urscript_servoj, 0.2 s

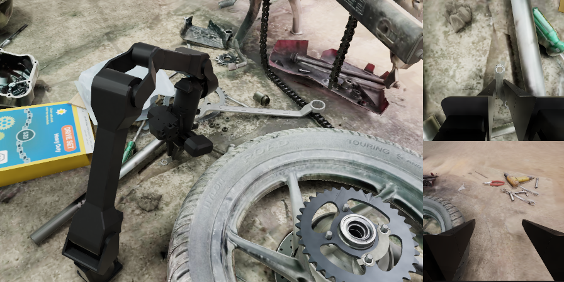R joints 0 70 74 -45 -1 0, 351 -396 274, 75 2 -66, 1 -100 -2, 86. L joints 12 123 88 -75 -8 -159, 308 490 14, -35 6 -94, 17 99 0, 11. Camera -117 22 695, 54 44 -71, 63 -78 -1
servoj([0.0084, 1.2261, 1.2925, -0.7852, -0.0109, 0.0084]) # right
rq_move(0) # right
servoj([0.2155, 2.1474, 1.5395, -1.3034, -0.1327, -2.7818]) # left
rq_move(223) # left

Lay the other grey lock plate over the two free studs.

servoj([0.2197, 2.1499, 1.5345, -1.2973, -0.1332, -2.7779]) # left
rq_move(242) # left
